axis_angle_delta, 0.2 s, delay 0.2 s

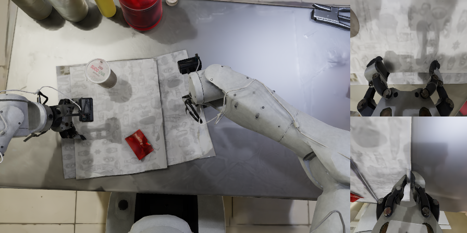R 431 -99 16, 1 0 -100, 29 -96 0, 9. L 357 284 11, 5 -42 -90, -99 -11 -1, 111. Camera 300 7 861, 9 -3 -100, 2 -100 3

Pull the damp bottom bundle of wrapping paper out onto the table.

right position: 0.0 -5.5 0.1; rotation: -0.61 0.32 -0.72 0.4; gripper: 0.0
left position: -0.3 0.0 -0.3; rotation: 0.55 0.82 -0.13 0.7; gripper: 11.0
